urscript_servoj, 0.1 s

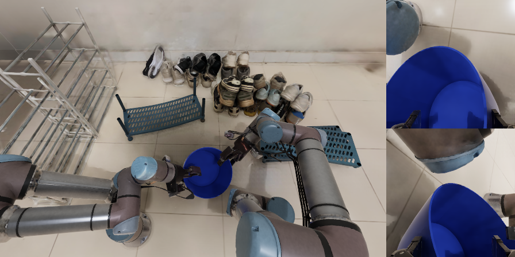R joints 71 -113 128 -67 -63 -49, 219 -127 202, -37 61 -70, -20 68 70, 88. L joints 2 -136 151 -137 -83 -91, 178 27 191, 15 -53 -84, -7 84 -54, 88. Camera -96 24 1000, 56 -2 -83, -7 -100 -2
servoj([1.2370, -1.9645, 2.2397, -1.1688, -1.1031, -0.8532]) # right
rq_move(0) # right
servoj([0.0358, -2.3756, 2.6272, -2.3897, -1.4506, -1.5948]) # left
rq_move(0) # left

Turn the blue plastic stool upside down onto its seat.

servoj([1.3510, -1.8438, 2.2115, -1.1376, -1.0789, -0.6254]) # right
servoj([0.4026, -2.2646, 2.6220, -2.4853, -1.8883, -1.3756]) # left
